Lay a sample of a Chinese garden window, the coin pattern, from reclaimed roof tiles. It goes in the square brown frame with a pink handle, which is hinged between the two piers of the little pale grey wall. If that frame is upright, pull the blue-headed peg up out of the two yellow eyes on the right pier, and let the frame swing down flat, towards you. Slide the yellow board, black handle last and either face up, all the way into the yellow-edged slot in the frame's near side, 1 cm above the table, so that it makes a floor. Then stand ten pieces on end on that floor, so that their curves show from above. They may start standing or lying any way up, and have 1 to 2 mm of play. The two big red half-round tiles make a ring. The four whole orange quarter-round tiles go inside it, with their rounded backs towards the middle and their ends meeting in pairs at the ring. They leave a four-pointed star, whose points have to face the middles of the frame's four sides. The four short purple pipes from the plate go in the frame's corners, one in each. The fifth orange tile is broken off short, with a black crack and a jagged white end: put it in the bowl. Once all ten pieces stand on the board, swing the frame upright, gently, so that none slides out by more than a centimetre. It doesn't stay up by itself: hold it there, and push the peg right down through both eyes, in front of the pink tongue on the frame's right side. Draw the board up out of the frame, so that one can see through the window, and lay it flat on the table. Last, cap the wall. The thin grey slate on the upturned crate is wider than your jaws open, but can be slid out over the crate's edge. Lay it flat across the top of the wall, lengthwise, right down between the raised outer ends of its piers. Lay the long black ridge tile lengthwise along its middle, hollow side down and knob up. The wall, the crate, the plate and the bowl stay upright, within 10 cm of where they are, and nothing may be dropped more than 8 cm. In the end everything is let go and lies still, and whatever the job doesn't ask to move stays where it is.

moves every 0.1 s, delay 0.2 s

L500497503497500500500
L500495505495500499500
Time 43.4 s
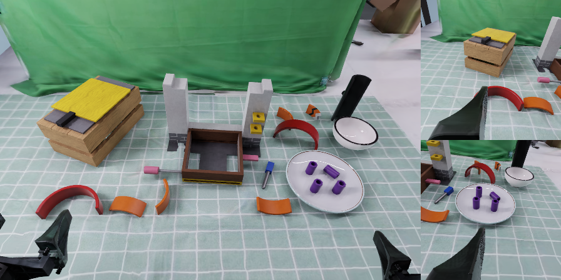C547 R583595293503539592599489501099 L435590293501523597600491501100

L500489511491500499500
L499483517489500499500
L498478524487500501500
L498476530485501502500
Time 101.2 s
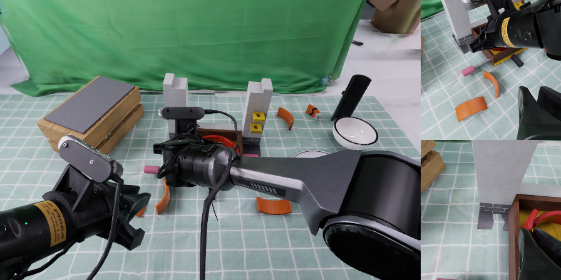C547 R490611355500565576600497503007 L476586300545562564582499443016

R503487493493502504493
R503487493493502504493
R503485494494502503493
R503483494496503503493
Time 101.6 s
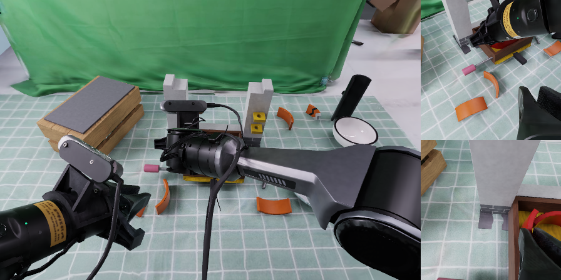C547 R490609354498570572600499504007 L476586300545562564582499443016

R503485494497503502493
R503487495498503502493
R503489495499502502493
R502490496499502502493
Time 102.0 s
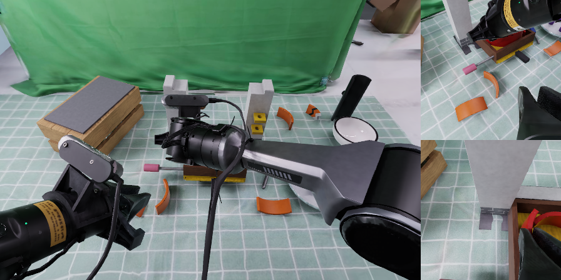C547 R491608354498572570600500503007 L476586300545562564582499443016

R502491496499502502493
R501494496
R500496496
R499498497
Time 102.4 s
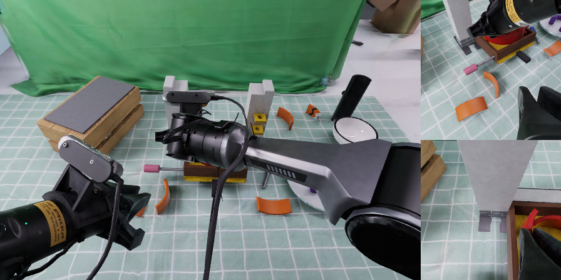C547 R491606354498572569600501502007 L476586300545562564582499443016

R499500498
R499501498
R499501499
R499501499
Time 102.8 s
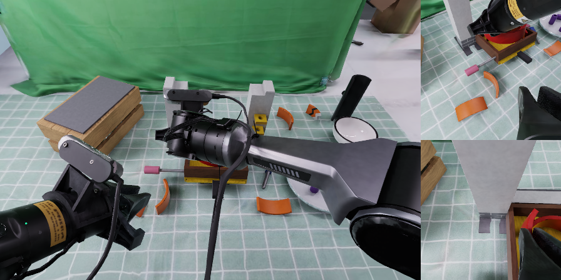C547 R492605353498572569600502501007 L476586300545562564582499443016

R499500496500496501493
R500499494500492502493
R499498493501489503493
R496498497502486504493
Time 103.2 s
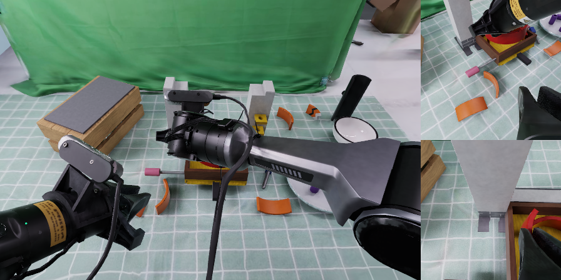C547 R492605351498573568600501502007 L476586300545562564582499443016

R494498501503487503493
R495498503503487503493
R497498503504486503493
R498497504504487503493
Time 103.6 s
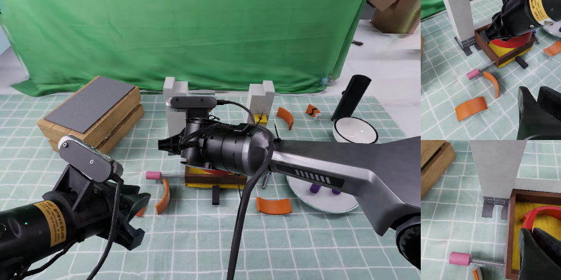C547 R492604346489574566599505511007 L476586300545562564582499443016

R497497504504487503493
R497496503504486503493
R496497503504486502493
R496498504504488502493
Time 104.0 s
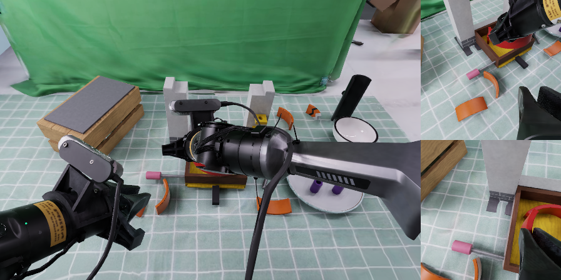C547 R492604344481573565598507520007 L476586300545562564582499443016

R496499504503489502493
R497501506503492502493
R497503507503494501493
R497503509503496502493
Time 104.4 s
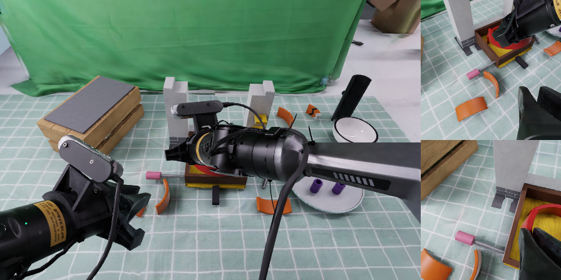C547 R492604342473573563595509531007 L476586300545562564582499443016

R498502511503497501493
R499502512502497501493
R499502513502497501493
R499502514502497501493
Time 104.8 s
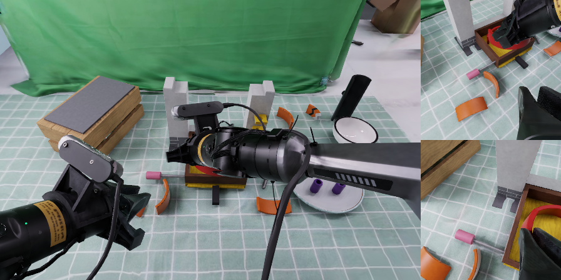C547 R492604343471572563594508533007 L476586300545562564582499443016

R498502514502497502493
R497502514501498502493
R496502513501500502493
R496502514501502501493
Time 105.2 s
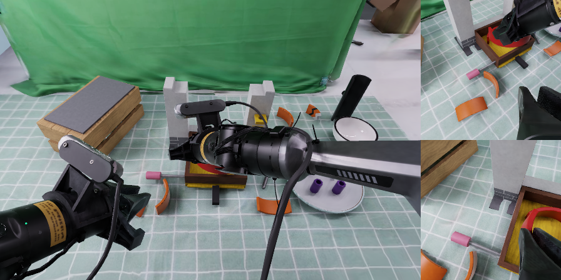C547 R493604344472572564594508533007 L476586300545562564582499443016

R498503514502504501493
R499504514501505501493
R499504514501506501493
R498504514502505500493
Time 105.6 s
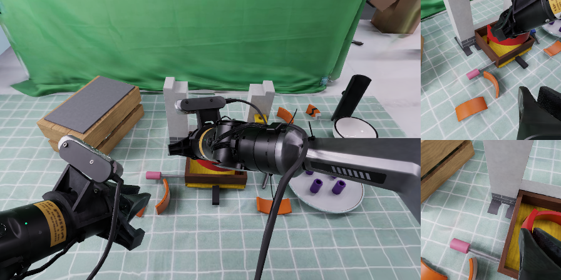C547 R493604346474572565596509528007 L476586300545562564582499443016

R497504513502505500493
R498504513502505500493
R498503514502506500493
R498503514502506500493
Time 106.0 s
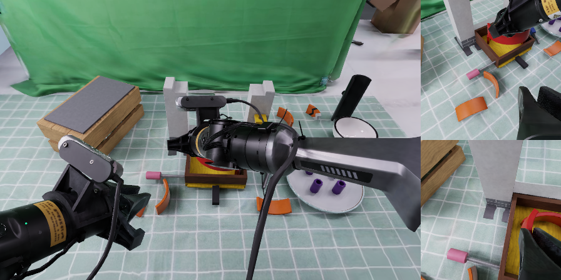C547 R494604348479571567598510520007 L476586300545562564582499443016

R498503514502505500493
R499504514502505499493
R499504513502504499493
R497503511
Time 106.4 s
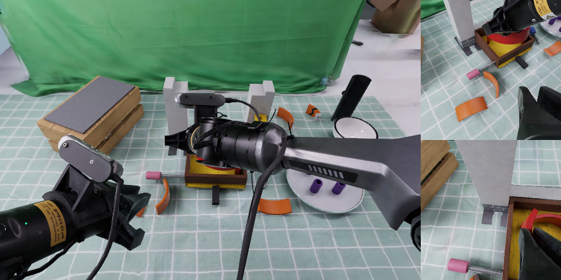C547 R494604350485571568599510511007 L476586300545562564582499443016

R495502508
R493502506
R493502505
R494503507
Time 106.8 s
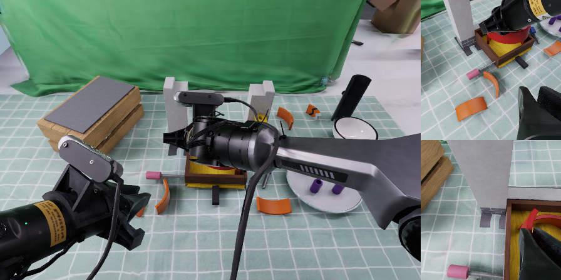C547 R494603350488571569599509507007 L476586300545562564582499443016

R496504508
R497504509
R497504509
R497504509
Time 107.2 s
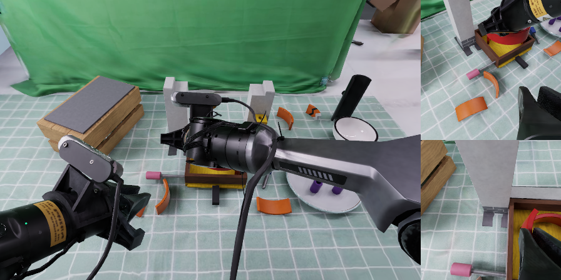C547 R493603350488571569599509507007 L476586300545562564582499443016

R498503507
R498501506
R499500504
R499499503
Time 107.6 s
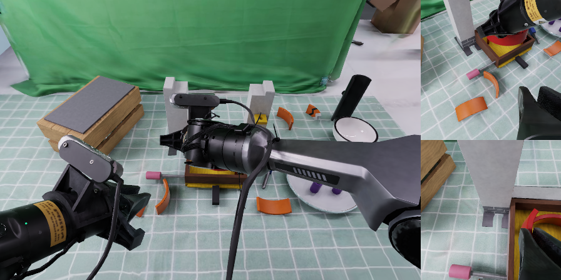C547 R492604350488571570599508508007 L476586300545562564582499443016

hold
hold
hold
hold
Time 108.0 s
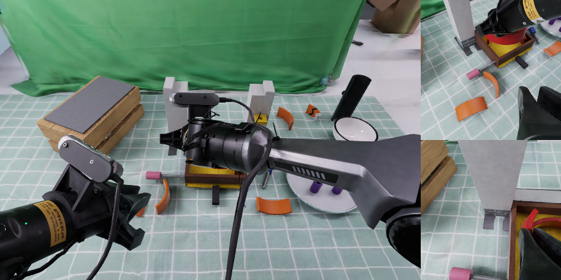C547 R492604351487570570599509509007 L476586300545562564582499443016

R500500497500497500493
R500500494500494500493
R500500492500492500493
R501497491500490500493
R500495491500490500493
R500495491501490499493
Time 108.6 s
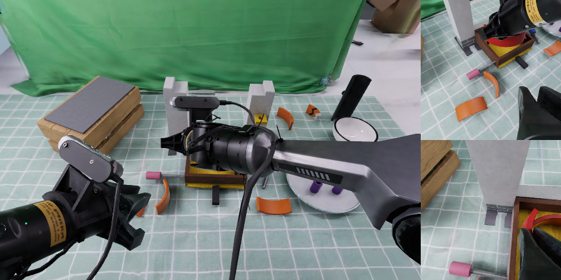C547 R491605350484571569599509513007 L476586300545562564582499443016

R500496490500490499493
R500497489500490500493
R500496489500490500493
R501496489500491501493
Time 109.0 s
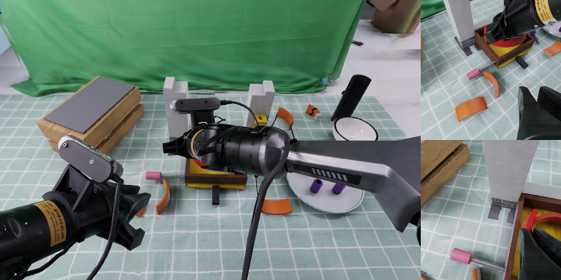C547 R491605348476571567596509525007 L476586300545562564582499443016

R500493491500493501493
R501490494500496501493
R501491496
R501493497
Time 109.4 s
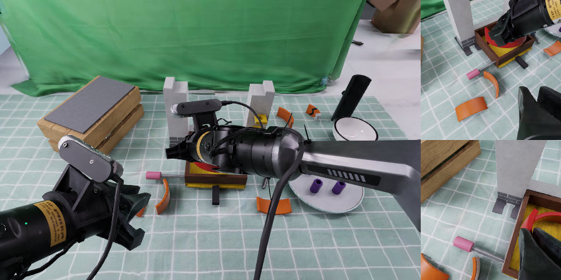C547 R491604345470570564594509534007 L476586300545562564582499443016

R501496497
R501496497
R501496497
R501496498
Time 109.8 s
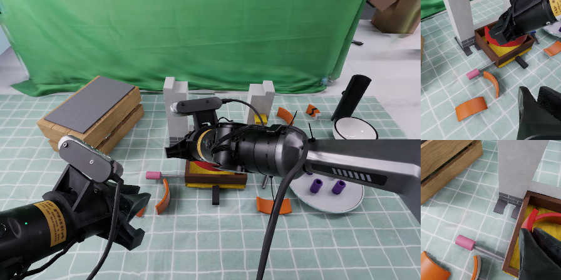C547 R491603345469570564593509535007 L476586300545562564582499443016

R501497498
R501499498
R501500499
R501501499
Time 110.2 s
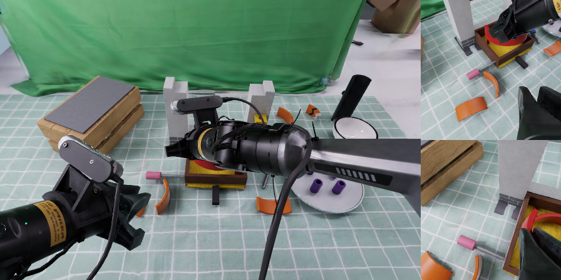C547 R491602345469570564593509535007 L476586300545562564582499443016

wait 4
R500502499
R499505498502501500493
R498505498
R497506497
R496507496503500499493
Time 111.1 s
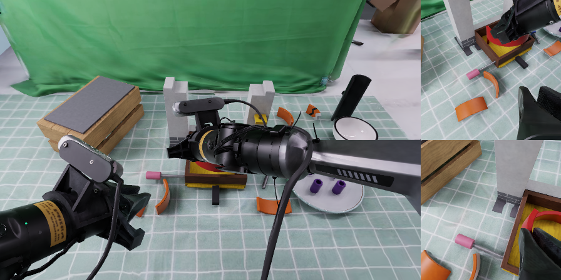C547 R492603344470570565594509534007 L476586300545562564582499443016

R496508496
R497509497
R498511498
R499513499
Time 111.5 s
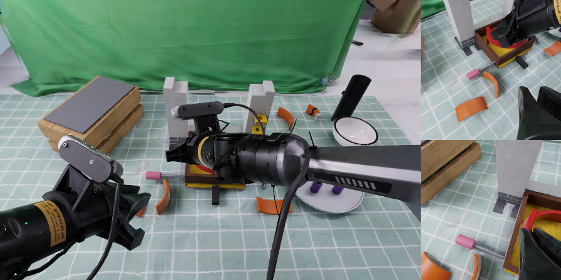C547 R491603343470568567594509533007 L476586300545562564582499443016

R499513500
R499511501
R498508502
R498507503
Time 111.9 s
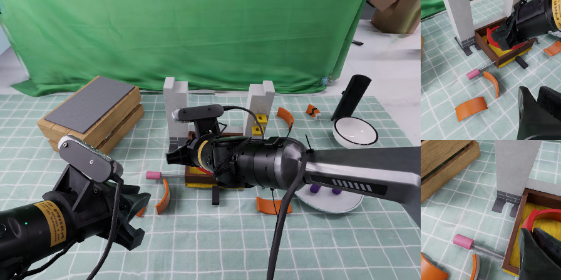C547 R491605343471568568594508533007 L476586300545562564582499443016

R499507505
R500506506
R500505507
R499504507
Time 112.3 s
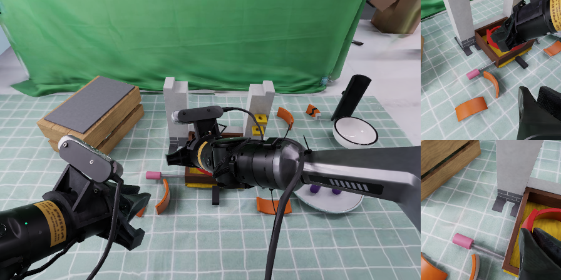C547 R491606344470568567594508534007 L476586300545562564582499443016

R499503507500502500493
R498503507500504500493
R499504507499506500493
R500504507499507500493
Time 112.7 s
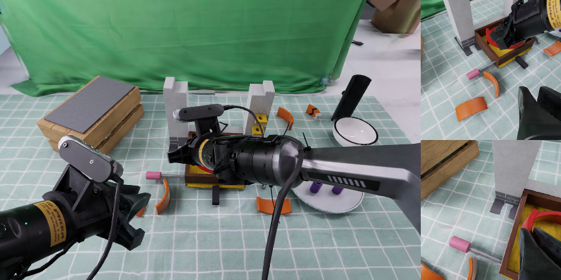C547 R491606345470568567594508534007 L476586300545562564582499443016

R501505506499508500493
R500505506499508500493
R500505506499508500493
R500504505499508500493
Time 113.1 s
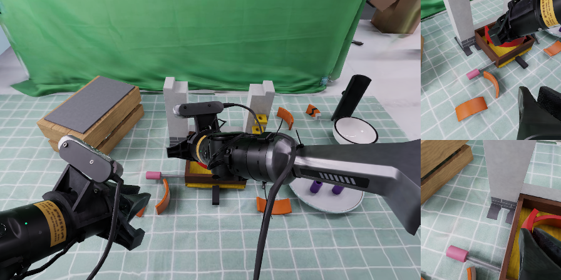C547 R492606348474568569596508528007 L476586300545562564582499443016

R500504505500508500493
R500504505500508500493
R500505506500508500493
R500504506500508499493
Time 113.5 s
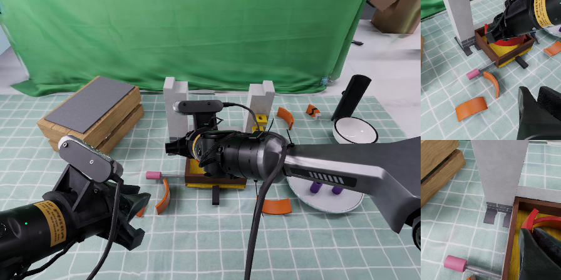C547 R492606350480567571598508520007 L476586300545562564582499443016

R500504506499508499493
R500504505499508500493
R500505505499508500493
R500505505499507500493
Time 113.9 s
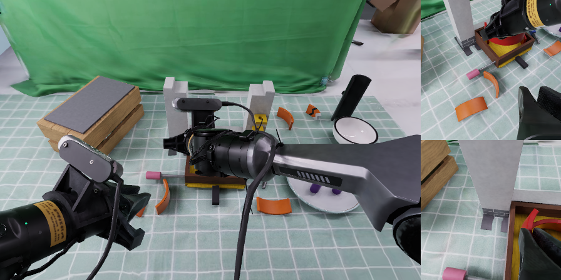C547 R493605352486567573599508512007 L476586300545562564582499443016

R500505504499507500493
R499504501499505499493
R497504499500503499493
R495503497
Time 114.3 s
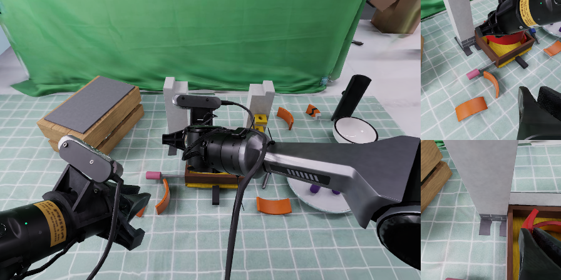C547 R493606353490567573600508505007 L476586300545562564582499443016

R494503496
R496503498
R498503499
R499504500
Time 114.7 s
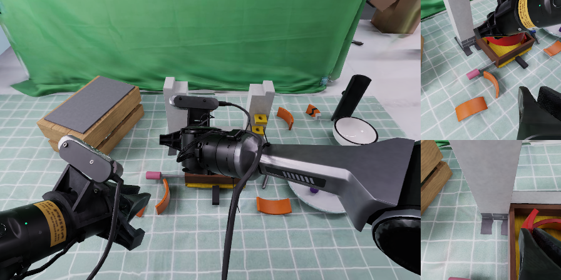C547 R492605352491567573600508504007 L476586300545562564582499443016

R499504500
R499504500
R499504500
R499503501
hold
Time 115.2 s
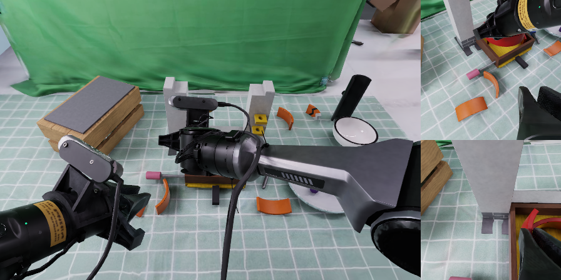C547 R492606352492568573600508504007 L476586300545562564582499443016

hold
hold
hold
R500500497500497500493
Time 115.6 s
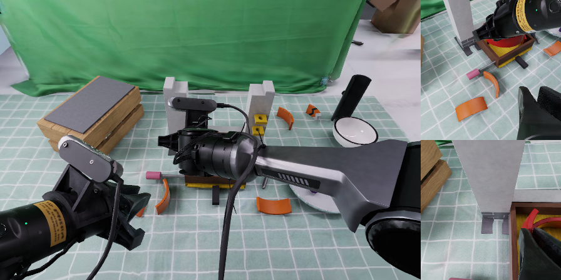C547 R492606352492568573600508503007 L476586300545562564582499443016

R499501494500494500493
R499500491500492500493
R498497491500490501493
R498497490500490501493
R498497490500489500493
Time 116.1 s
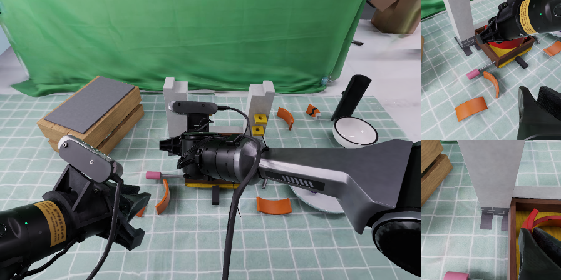C547 R492607351491568573600507506007 L476586300545562564582499443016

R498497490500489500493
R499497491500489500493
R500497491501489500493
R501497492501489500493
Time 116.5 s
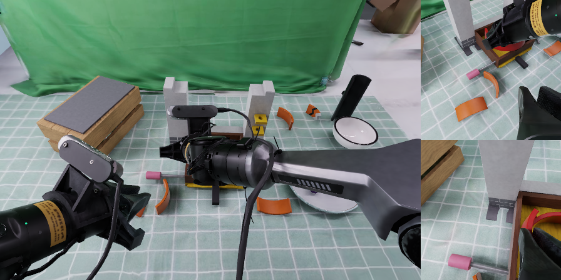C547 R491607347483568571598507516007 L476586300545562564582499443016

R501497492501489500493
R501497492500490500493
R501493494500492500493
R501490496500494500493
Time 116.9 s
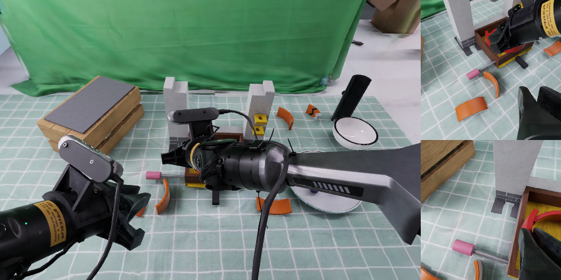C547 R490607344475568569596508528007 L476586300545562564582499443016

R502491498500497501493
R502494499
R501496499
R502497499
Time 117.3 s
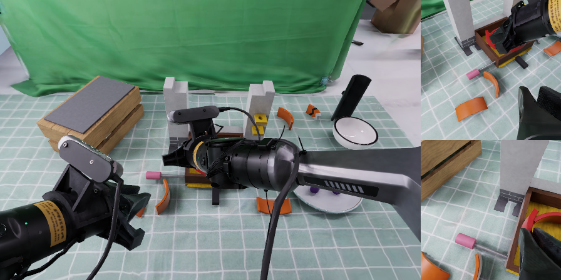C547 R490605343472568567594507533007 L476586300545562564582499443016

R502497499
R501497499
R501497499
hold
hold
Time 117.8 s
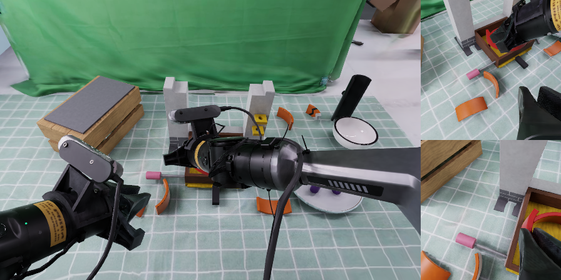C547 R490605343471568567594507533007 L476586300545562564582499443016

hold
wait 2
R500501497500497500493
R501502495499494500493
R501502493499492500493
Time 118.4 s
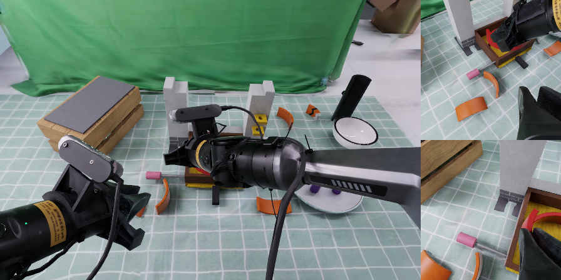C547 R490604342470568567594508534007 L476586300545562564582499443016

R501502493500491500493
R501502492500490500493
R500502493500491500493
R499502494500492499493
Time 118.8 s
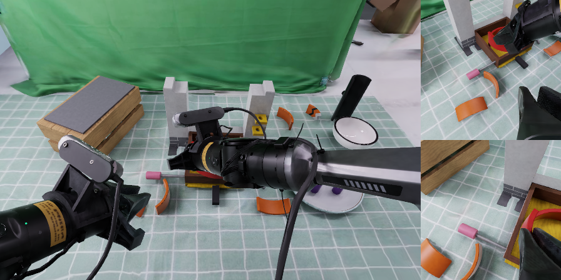C547 R491605340464569563591509541007 L476586300545562564582499443016

R499504495500494500493
R499505497500497500493
R500506499
R500504502
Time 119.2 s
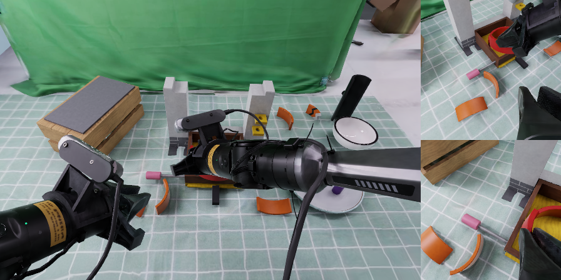C547 R491606338460569560587508549007 L476586300545562564582499443016

R500504504
R500504505
R500504506
R500504506
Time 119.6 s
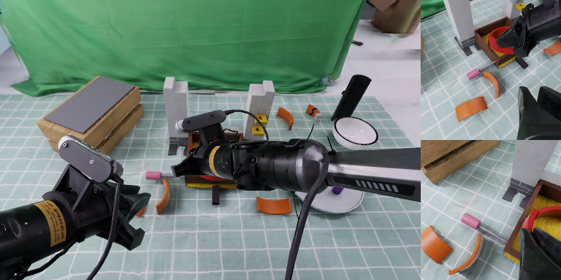C547 R491606338459569560586508549007 L476586300545562564582499443016

R499504507
R498504507
R498504507
R498504506
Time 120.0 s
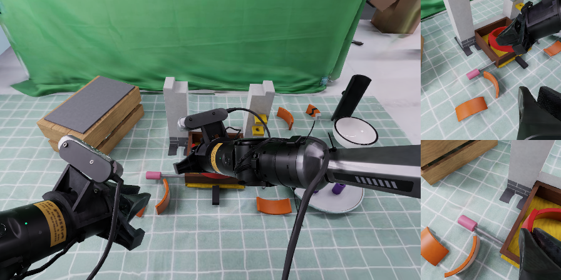C547 R492606340459569560587508549007 L476586300545562564582499443016

R498504506499502500493
R498504506499504500493
R498504507499506500493
R500505507499507500493
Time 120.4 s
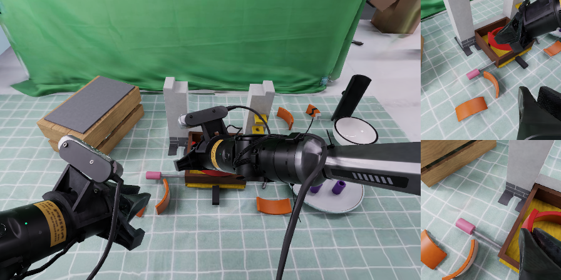C547 R492606342459569560587509549007 L476586300545562564582499443016

R500505507499508499493
R500505506500508499493
R499505506500509498493
R499505506500509499493
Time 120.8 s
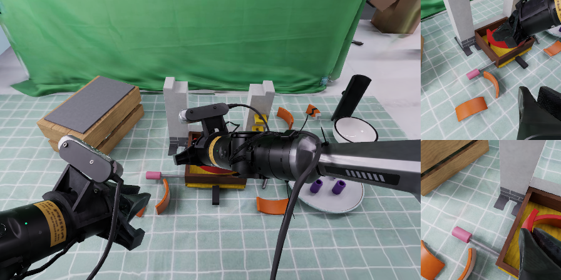C547 R493606344463568563590510542007 L476586300545562564582499443016

R499505506499509499493
R499505506499508499493
R499505506500508499493
R500505506499509499493
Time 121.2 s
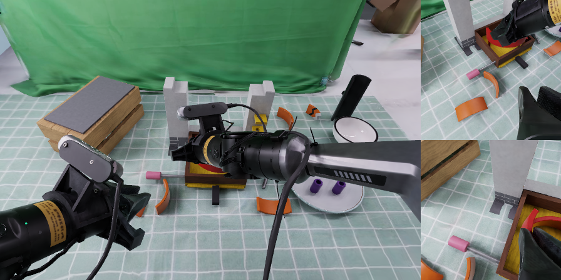C547 R493606346468568566593510535007 L476586300545562564582499443016

R500504505499509500493
R499505505499509499493
R499504505500509500493
R499504505500510500493
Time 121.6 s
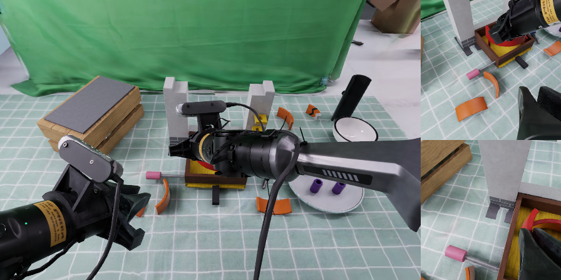C547 R493606348473569568595509528007 L476586300545562564582499443016

R500504505499510500493
R500505506499509499493
R500505505499509499493
R500505505500509499493
